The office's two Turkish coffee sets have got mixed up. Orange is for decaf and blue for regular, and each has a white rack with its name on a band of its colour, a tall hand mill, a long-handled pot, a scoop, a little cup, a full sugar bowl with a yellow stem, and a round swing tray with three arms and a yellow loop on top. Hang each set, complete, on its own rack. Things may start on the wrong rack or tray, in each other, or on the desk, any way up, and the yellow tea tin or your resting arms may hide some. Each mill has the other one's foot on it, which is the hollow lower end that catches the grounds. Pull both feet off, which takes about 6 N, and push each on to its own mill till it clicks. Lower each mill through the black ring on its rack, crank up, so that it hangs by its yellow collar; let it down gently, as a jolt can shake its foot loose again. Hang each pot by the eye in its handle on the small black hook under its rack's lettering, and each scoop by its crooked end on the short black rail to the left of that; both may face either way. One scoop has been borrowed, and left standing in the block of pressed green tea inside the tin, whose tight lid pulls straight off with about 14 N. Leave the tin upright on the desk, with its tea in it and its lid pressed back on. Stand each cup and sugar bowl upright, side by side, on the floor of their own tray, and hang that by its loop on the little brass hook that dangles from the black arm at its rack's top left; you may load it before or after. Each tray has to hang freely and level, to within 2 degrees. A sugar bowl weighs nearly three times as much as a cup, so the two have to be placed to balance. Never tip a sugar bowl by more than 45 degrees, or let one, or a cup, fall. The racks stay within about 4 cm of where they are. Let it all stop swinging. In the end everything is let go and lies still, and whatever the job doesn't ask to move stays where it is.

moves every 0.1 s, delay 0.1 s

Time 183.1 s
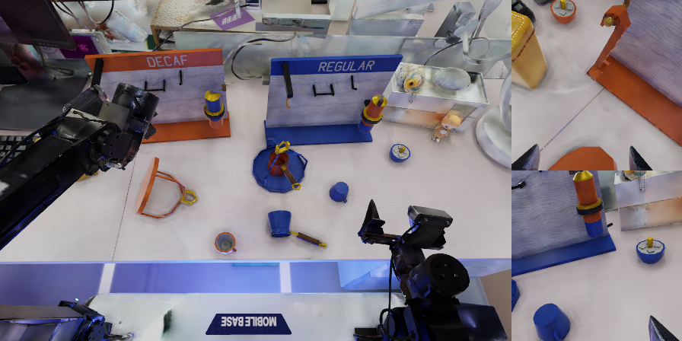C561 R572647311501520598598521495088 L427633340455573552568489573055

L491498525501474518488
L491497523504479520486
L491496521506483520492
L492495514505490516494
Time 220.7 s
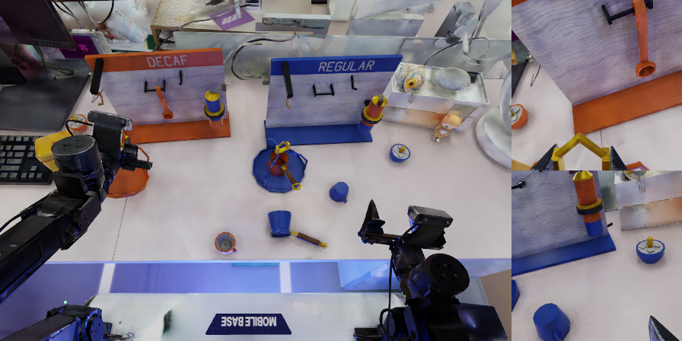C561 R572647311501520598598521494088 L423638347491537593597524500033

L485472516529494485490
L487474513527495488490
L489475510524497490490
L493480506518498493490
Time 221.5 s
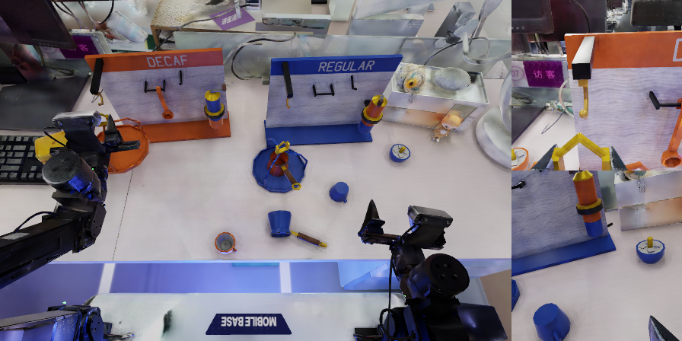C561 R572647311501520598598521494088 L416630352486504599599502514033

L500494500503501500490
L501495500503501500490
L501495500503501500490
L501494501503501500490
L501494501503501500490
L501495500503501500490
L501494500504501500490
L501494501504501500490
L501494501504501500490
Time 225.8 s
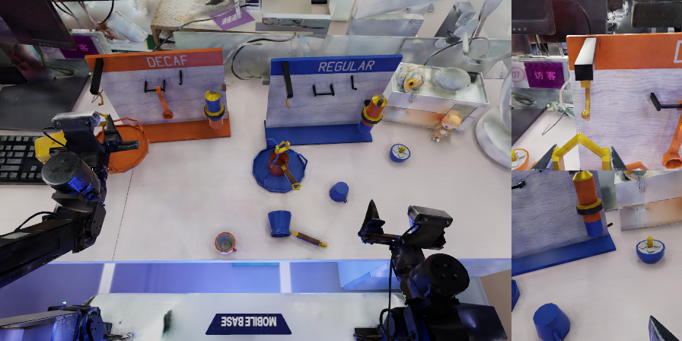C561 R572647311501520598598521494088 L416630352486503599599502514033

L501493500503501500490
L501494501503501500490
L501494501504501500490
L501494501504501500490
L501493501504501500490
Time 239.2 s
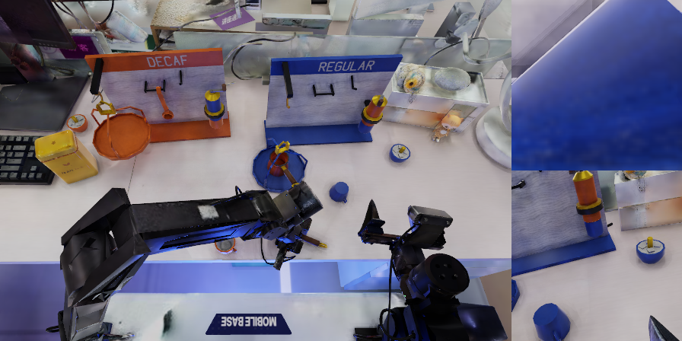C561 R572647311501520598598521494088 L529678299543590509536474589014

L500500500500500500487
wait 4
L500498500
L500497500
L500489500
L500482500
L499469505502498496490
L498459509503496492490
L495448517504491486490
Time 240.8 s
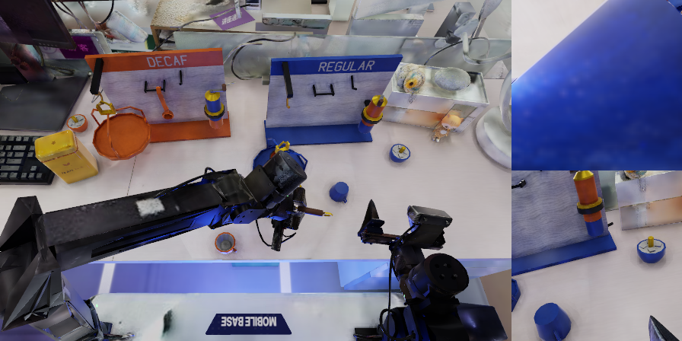C561 R572647311501521598598522495088 L526650309560576524514461591014

R481468504502496514495 L493433533508485475490
R471453508504494521488 L492434533508485475490
R465448510503494526490 L491434533508485475490
R459446511502493528485 L492443528507487479490
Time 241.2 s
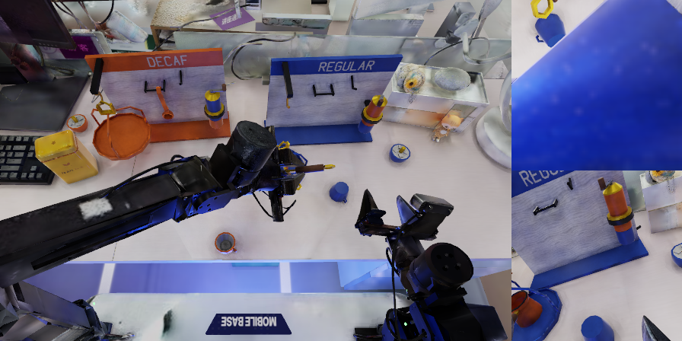C561 R563635313489519598592539502077 L524628321573553543483453587014

R458447511501494528490 L493451522506489482490
R454451510499494528485 L496467514505493488490
R452453508498494528489 L498476509504496492490
R455460506497494525482 L499484505503498495490
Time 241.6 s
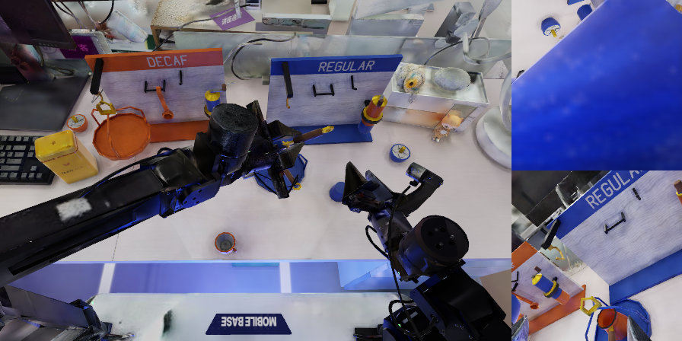C561 R545617317473514595573567511058 L522615328575538554465453581014

R459465504497495523487 L499488503502498497490
R472476502498497516487 L499488502502499497490
R483484501499498511493 L500489502502499497490
R494492500500500505500 L500489501502500497490
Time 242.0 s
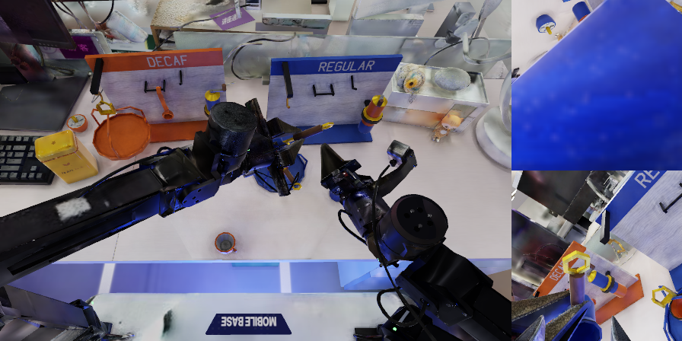C561 R530607319463511592555583512038 L522614328575537555464454581014

R498494500 L500489501502500498490
R501496500 L500489501502500498490
R501496500 L500490501502500498490
R501496500 L500492501502500498490
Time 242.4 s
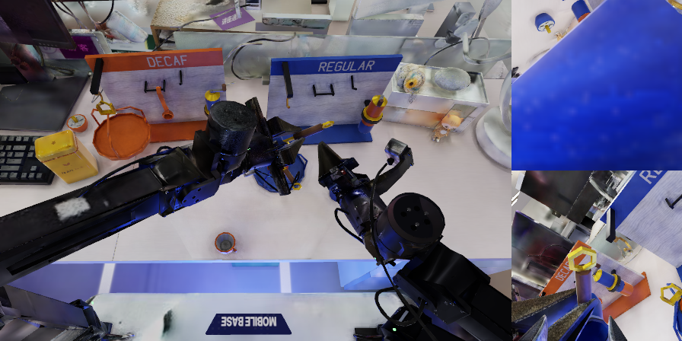C561 R529606319463510592553584512037 L522614329575536555463454581014

R501496500 L500492501502500498490
R501497500 L500491501502500498490
R501497500 L500492501502500498490
R501496500 L500492501502500498490
R501497500 L500492501502500498490
R501497500 L500492501502500498490
R501497500 L500491501502500498490
R501496500 L500492501
R501496500 L500494501
R501497500 L500494501
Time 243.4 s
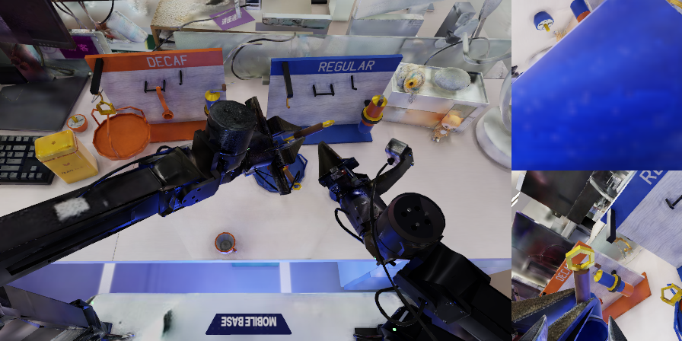C561 R529605319463510592552584512037 L522613329575536555463453580014

R501498500 L500494501
R500498500 L500495501
R500498500 L500495500
L500495500
L500495500
L500495500
L500495500
L500496500
L500498501
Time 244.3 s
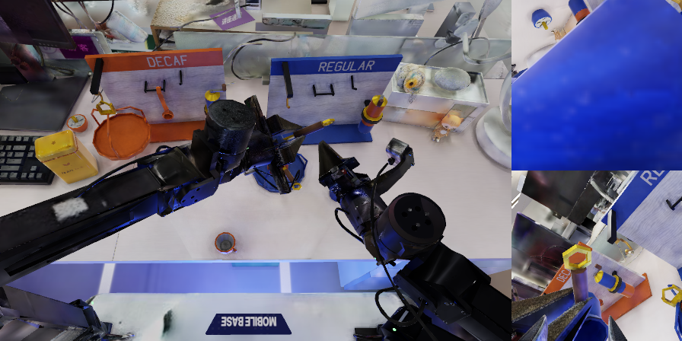C561 R529605319463510593552584512037 L522612329576535555463453580014

hold
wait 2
R499500503
R498500506
R494500513
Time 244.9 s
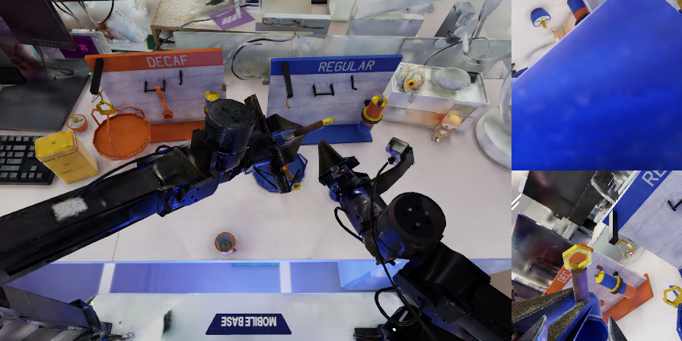C561 R529605319463509593552585512037 L522612329576534556463453580014

R491501518501500499500
R493500512
R494500511
R494498512
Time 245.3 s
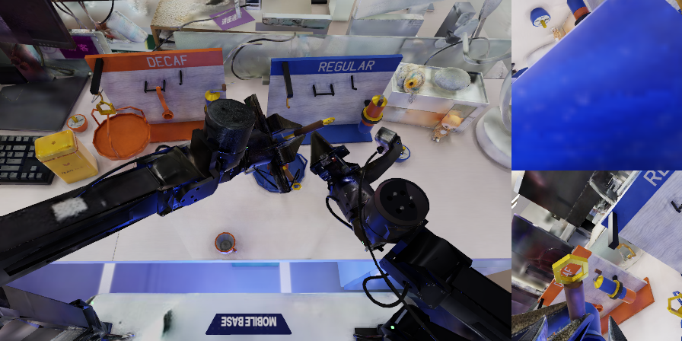C561 R527606324464509593552584512037 L522612329576534556463453580014

R494500513
R495500510502499499500
R496500508
R497500507
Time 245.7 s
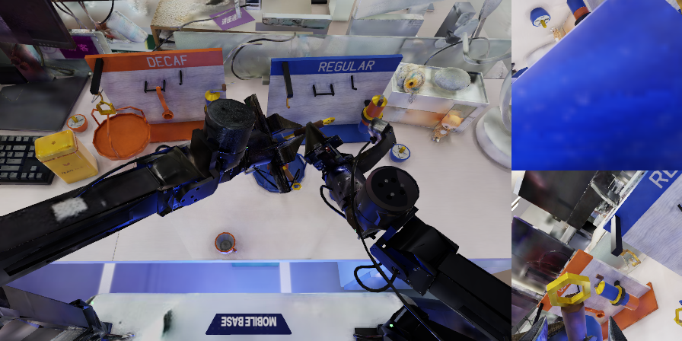C561 R525606329464509593552584512037 L522612329576534556463453580014

R497500507
R497499506
R497500505
R497500504
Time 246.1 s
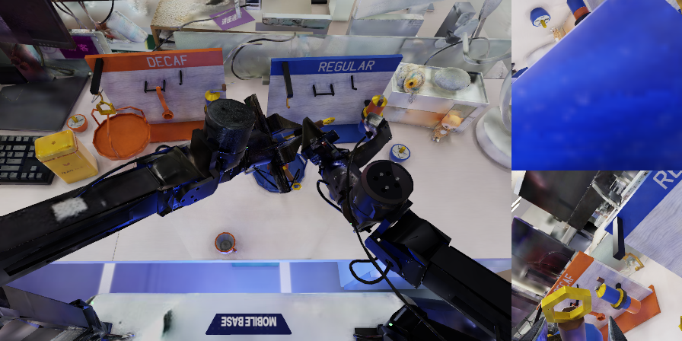C561 R524606331464508593552584513037 L522612329576534556463453580014

R498500503
hold
R500500501500499499464
R500500500500499499464
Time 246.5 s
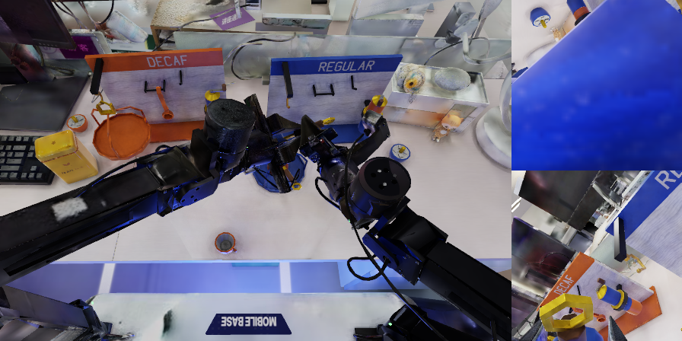C561 R523606332464508593552584513029 L522612329576534556463453580014

R499501500500499499478
R499502500500499499488
R500501500500500499488
R500501500500500499488
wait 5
L500500500500500500516
L500500499500500500516
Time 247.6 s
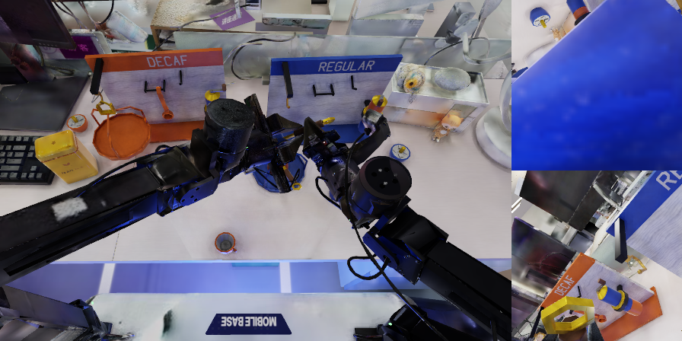C561 R523605332464508593552584513014 L522611329576534556463453580015

L500500499500500500513
hold
hold
hold
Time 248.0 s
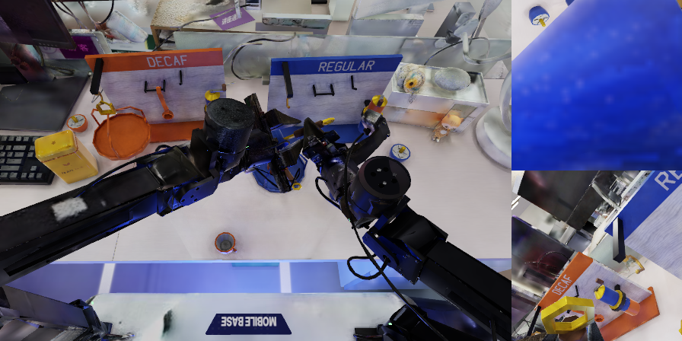C561 R523606333464508593554583513014 L522611329576533556462453580028

hold
L497500498
L495499497
L488497491
L482497487
R500500500 L474497484502500504500
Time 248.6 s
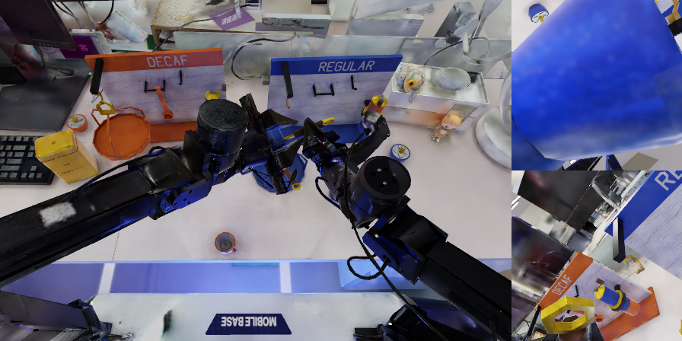C561 R523606333464508593554583513014 L519609327576532556462452579028

R501501500 L470500484504500507500
R508505502499501494490 L465507487509499513500
R514510504498503489490 L461513491514499518500
R523520508496505480490 L458516494518499523500
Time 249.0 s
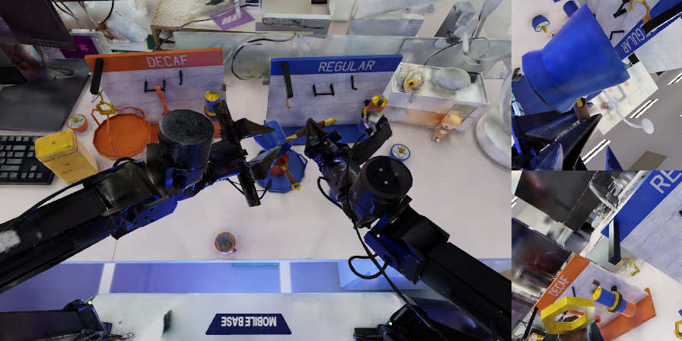C561 R525607333466510594556582511013 L507607321574534559467442575028

R530526512495506474490 L457516495520499525500
R535529519494507471490 L462515495519499523500
R534529524494506469490 L467514496516500520500
R533531533494506468490 L478511498511500514500
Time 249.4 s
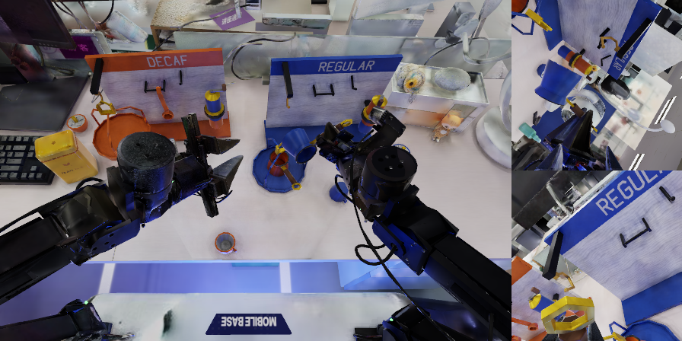C561 R537616339480525595579562500014 L492611319564536568485420558028

R532529540494506469490 L487508500506500510500
R531526547495506470490 L494506501502499505500
R531522552496506471490 L497506501501499503500
R528519550497506474490 L498506501
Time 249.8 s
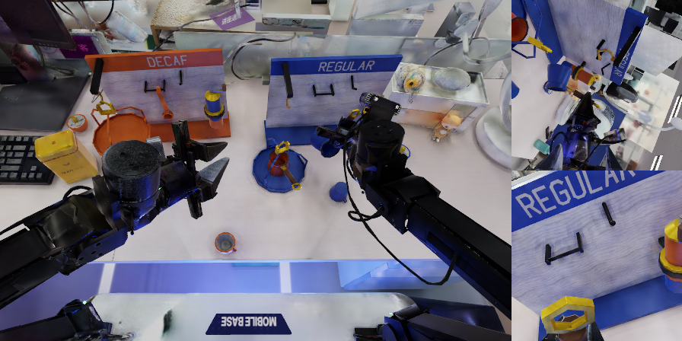C561 R551631358503539592597523488014 L487612318561537570493414551028

R524515546498505477490 L499505501
R516508533499504483490 L499503501
R510503520500502489490 L499503501
R505499509501501495490 L500503500
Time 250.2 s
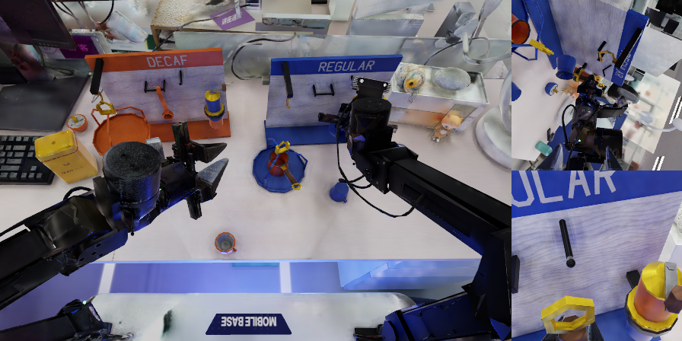C561 R557636370515540590598502483014 L487612318561537571493414551028

R502498504 L500504501
R501497502 L499504501
R501497501 L499503501
R501497501 L500504500
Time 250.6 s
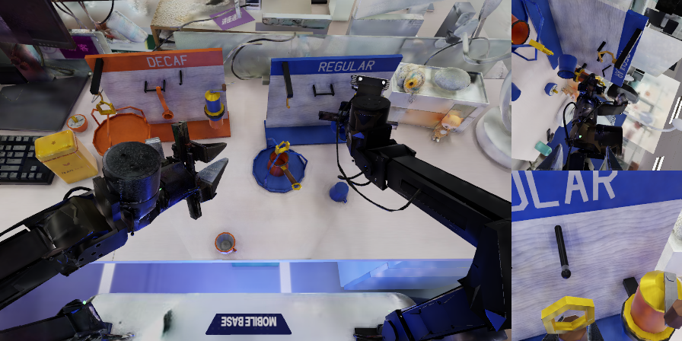C561 R558636372517539591598500482013 L487612318560537571493414551028

R501497501 L500503500
R500498501 L500503501
R500498501 L499503501
R501497501 L499504501
R501497501 L500503500
R500498501 L500503500
R500498501 L500503501
R500497501 L499504501
R500497501 L500504500
R501498501 L500503500
R500498501 L500503501
R500498501 L499504501
L500504501
R501498501 L500503500
R501498501 L500503500
L500503501
L499503501
L500504500
L500503500
L500503501
L499504501
L500504501
R500501500499500499490 L500503500
R500501501 L500503500
R500503504498500499490 L500503501
R501505506497500499490 L499504501
R500505508497500499490 L500503501
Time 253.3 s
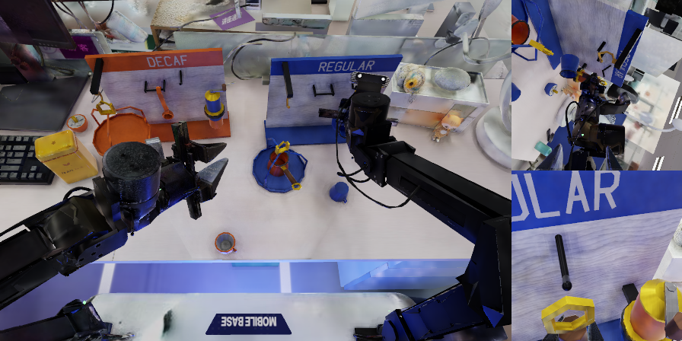C561 R558636373517539591598498482013 L487612318560537571493414550028

R499504510 L500503500
R499505511 L500503500
R499506510 L500503501
R498507508 L499503501
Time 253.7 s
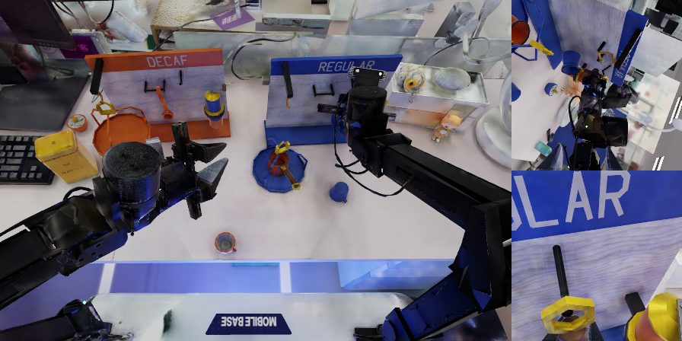C561 R558637377518540590598497481013 L487612318560537571493414550028

R497506507 L499504501
R497505507 L500503500
R498502504 L500503501
R498503504 L500503501
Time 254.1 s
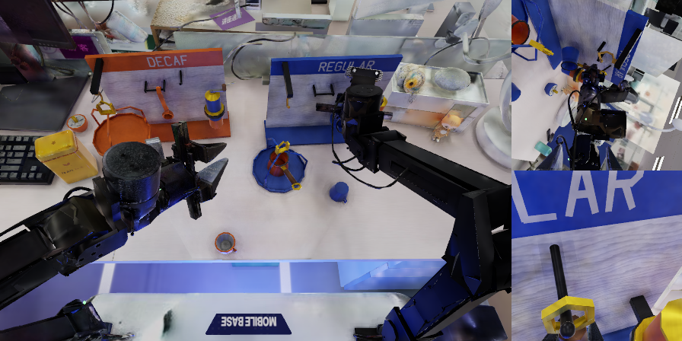C561 R558640380519541589598497481013 L487612318560537571493414550028

R498504504 L500503500
R498505504 L500504500
R498503502 L500503501
R498502501 L499503501
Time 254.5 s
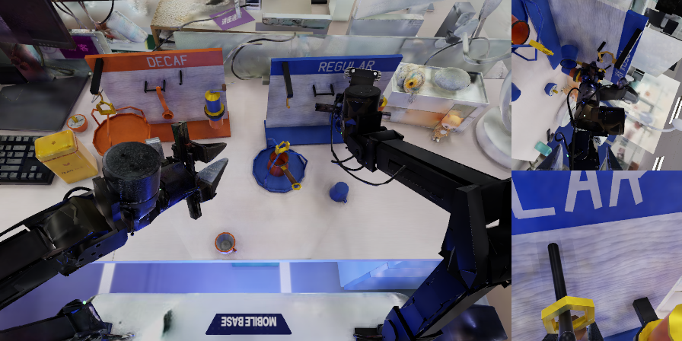C561 R558641381519541589598497481013 L487612318560537571493414550028

R498502500 L500503500
R498501500 L500503500
R498501500 L500503501
R498501500 L499504501
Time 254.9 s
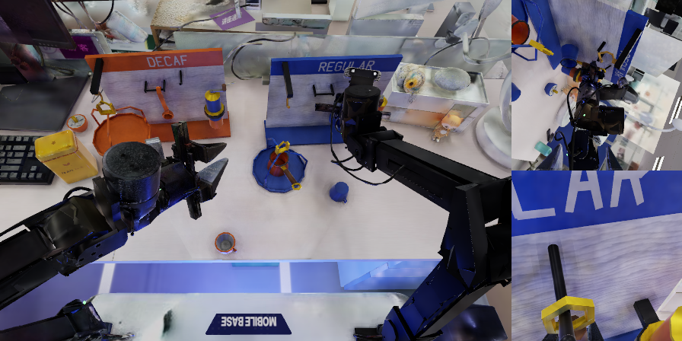C561 R558641381519540590598497481013 L487612318560537571493414550028

R498501500 L500504501
R498502500 L500503500
R498502500 L500503500
R498501500 L500504501
R498501500 L499503501
R498501500 L500503500
R498501500 L500503500
R498501500 L500503501
R498501500 L499504501
R498502500 L500503501
R499501499 L500503500
L500504500
L500503501
L499503501
L500503501
L500503500
L500503500
L500504501
L499504501
L500503501
L500503501
R501500500500500500524 L500503500
R501500500500500500524 L500503500
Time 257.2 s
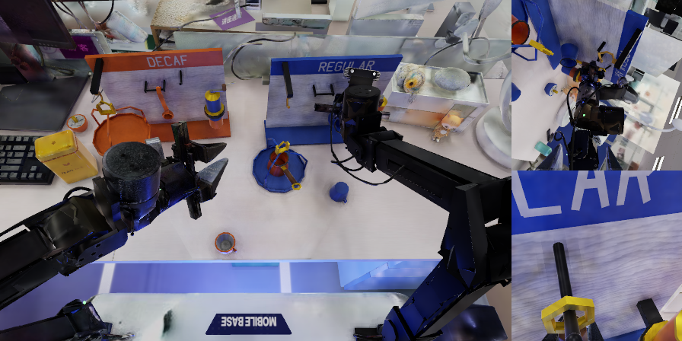C561 R558642381517541590598497482016 L487612318560537571493414550028

R501500500500500500518 L500504501
L499503501
L500503501
L500504500
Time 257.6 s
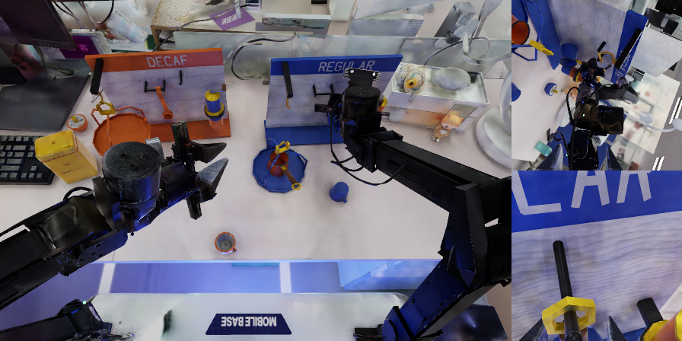C561 R558642381517541590598497482036 L487612318560537571493414550028

L500504500
R500498498 L500503501
R499497495 L499503501
R497492487 L500503500
R495488480 L500504500
R500489470 L500504501
R506492463 L499503501
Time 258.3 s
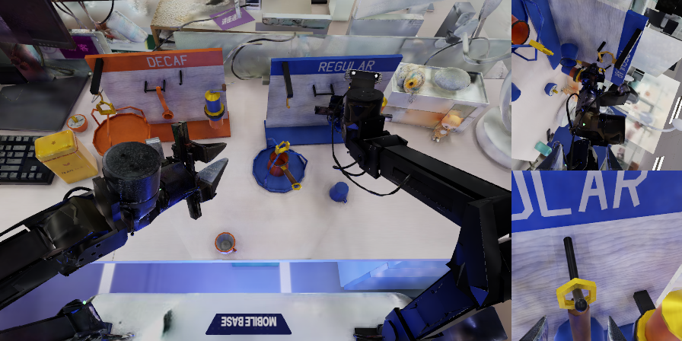C561 R557638376516540590599497484036 L487612318560537571493414550028

R519499462500500500512 L500503501
R528504465502500501512 L500504500
R534507482504499502516 L500503500
R533505499505498501510 L500503501
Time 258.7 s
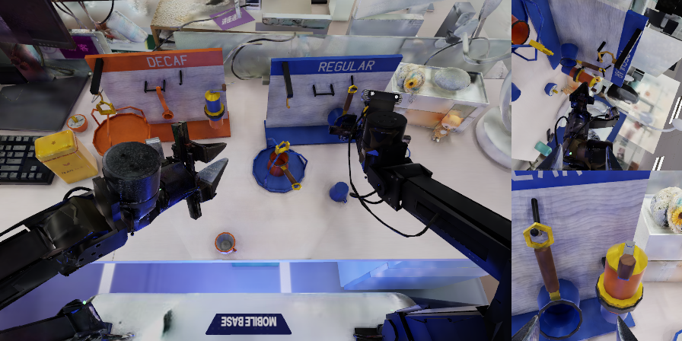C561 R565638362516539591599499483049 L487612318560537571493414550028

R522502508504497501508 L499504501
R512501511502497500500 L500503501
R503502507 L500504500
R500501504 L500503500
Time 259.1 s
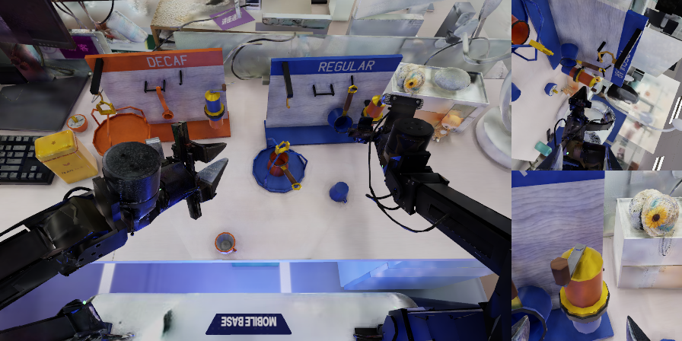C561 R573639363514536592599502485059 L487612318560537571493414550028

R499499502 L500503501
R499500502 L499503501
R499500502 L500503501
L500504500
L500503500
L500503501
L499504501
L500504501
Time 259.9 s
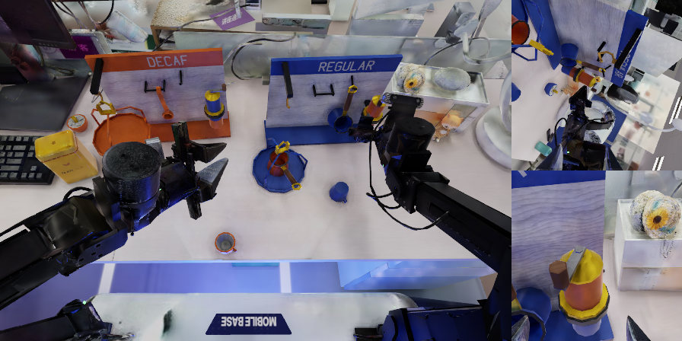C561 R573639364513535593599501485060 L487612318560537571493414550028

L500503501
L500503500
L500504500
L500503501
L499504501
L500503501
L500503501
L500504501
L500503500
L500503500
L500504501
L499504501
L500503501
L500503501
L500504500
R501502503 L500503500
R501503505 L500503501
R503508513 L499504501
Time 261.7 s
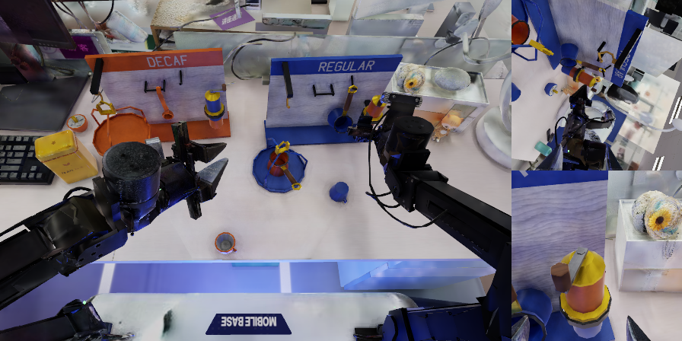C561 R573639365513536593599501486060 L487612318560537571493414550028

R505510519501501500500 L500503501
R503508513 L500503501
R503505512 L500504500
R504503514 L500504500
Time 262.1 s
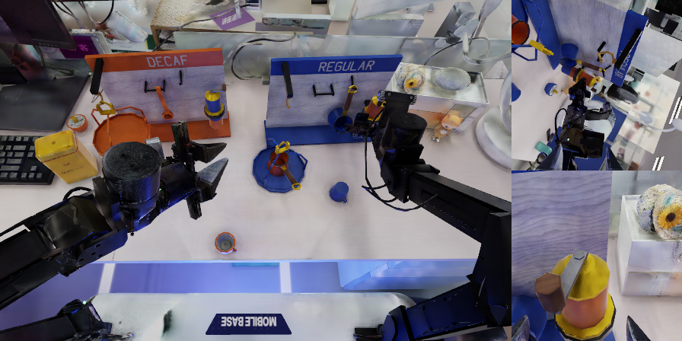C561 R574643370513536593599501486060 L487612318560537571493414550028

R504505514 L500503501
R504505511 L500503501
R504503509 L500503500
R503502507 L500503500
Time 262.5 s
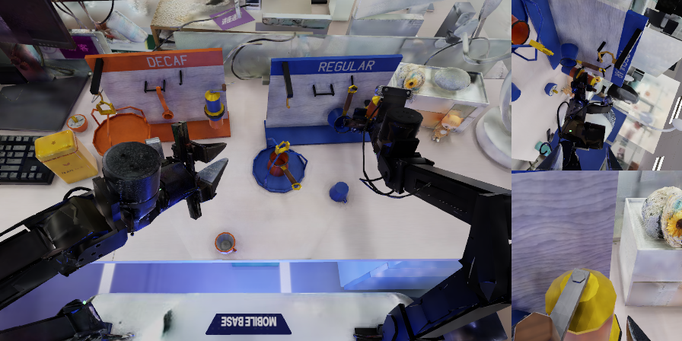C561 R574645376513535593599501486060 L487612318560537571493414550028

R502502507 L500504501
R503502507 L499503501
R503502504 L500503501
R502501503 L500504500
